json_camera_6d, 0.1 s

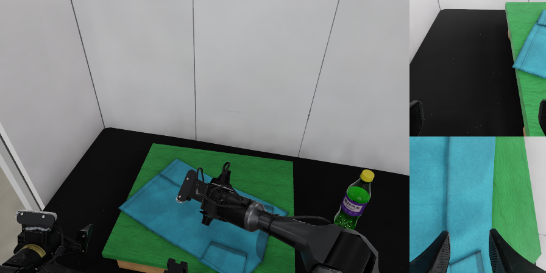R 30 157 871, 3 12 99, 39 -91 10, 34. L -329 218 777, 10 -18 98, 99 10 -9, 101. Camera 877, 0 -76 -66
{"right": {"position": [0.030, 0.157, 0.871], "rotation": [-0.919, -0.388, 0.073, 0.394, -0.914, 0.097], "gripper": 0.034}, "left": {"position": [-0.329, 0.218, 0.777], "rotation": [0.084, -0.979, -0.188, 0.991, 0.102, -0.086], "gripper": 0.101}}

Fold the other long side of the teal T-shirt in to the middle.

{"right": {"position": [0.038, 0.176, 0.857], "rotation": [-0.916, -0.398, 0.045, 0.395, -0.882, 0.258], "gripper": 0.036}, "left": {"position": [-0.329, 0.218, 0.777], "rotation": [0.084, -0.979, -0.188, 0.991, 0.101, -0.087], "gripper": 0.101}}
